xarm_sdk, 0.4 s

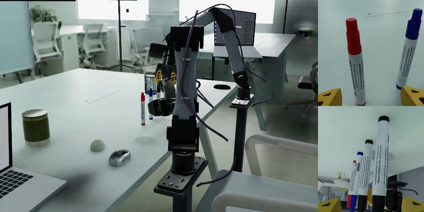R 314 -176 115, -15 69 -70, -95 -31 -11, 45. L 240 80 92, 92 -36 -18, -36 -93 2, 44. Camera -296 1189 468, 41 -87 -29, -91 -42 0
right.set_servo_cartesian([314.0, -176.3, 115.2, -171.5, 44.6, -66.1])
right.set_gripper_position(410)
left.set_servo_cartesian([239.9, 79.6, 92.2, 174.9, -79.7, -16.1])
left.set_gripper_position(403)

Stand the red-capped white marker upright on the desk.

right.set_servo_cartesian([313.9, -176.2, 115.4, -171.3, 44.6, -66.0])
right.set_gripper_position(407)
left.set_servo_cartesian([233.3, 91.1, 91.5, 182.7, -79.3, -22.6])
left.set_gripper_position(405)
